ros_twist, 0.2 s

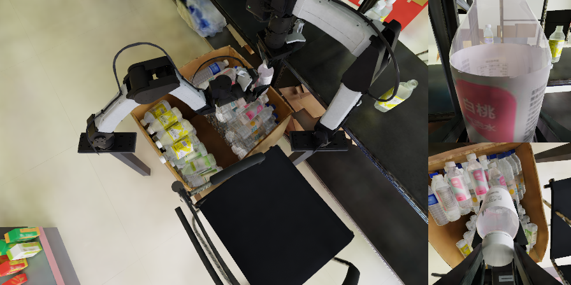R 207 -182 201, -2 -1 -100, -92 -40 2, 30. L 207 -186 93, 43 -90 0, -90 -43 2, 56. Camera -291 2 829, 33 -1 -94, -1 -100 0

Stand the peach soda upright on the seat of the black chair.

right_twist: {linear: {x: -0.007, y: 0.002, z: 0.007}, angular: {x: 0.02, y: 0.00, z: 0.01}}
right_gripper: {position: 0.020}
left_twist: {linear: {x: 0.011, y: 0.015, z: -0.056}, angular: {x: 0.14, y: 0.04, z: 0.04}}
left_gripper: {position: 0.096}
